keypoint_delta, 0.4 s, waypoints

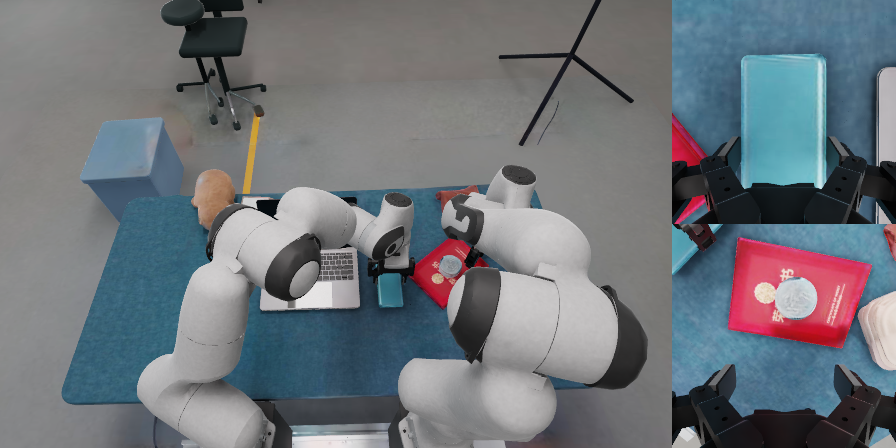R 366 974 562, 0 100 -1, 65 0 76, 85. L 136 1127 561, 0 98 -20, -100 0 -1, 71. Camera 1164, -2 82 57, 100 2 0

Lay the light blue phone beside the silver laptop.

R500500500497500497503500503 L501520499526500501474500500
